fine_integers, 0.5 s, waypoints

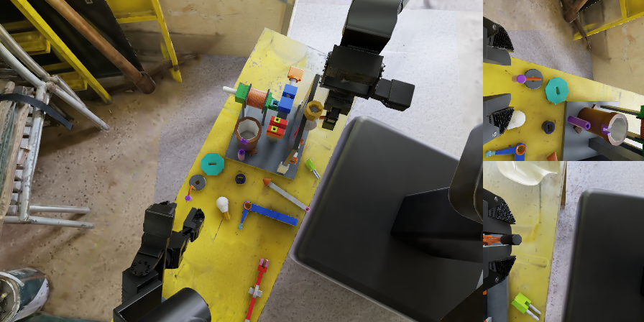R 236 -78 99, -10 0 -100, -14 99 1, 13. L 456 285 113, 13 -60 -79, -98 -21 0, 37. Camera 314 268 913, 9 -18 -98, -90 -44 0
23581,-7765,9853,2171,-30353,-67,1330,45609,28488,11309,20543,-16537,7079,3655

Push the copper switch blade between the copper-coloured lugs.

24201,-7741,9382,2007,-30316,87,0,45558,28500,11258,20355,-16695,7107,3490
